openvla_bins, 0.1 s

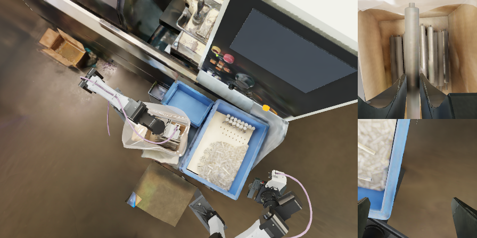R 357 305 978, 12 -38 92, 97 26 -2, 79. L -52 62 1083, 64 36 68, -36 92 -16, 12. Camera 1299, 0 -14 -99

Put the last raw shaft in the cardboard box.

124 125 129 129 127 119 229 127 131 138 129 123 129 0
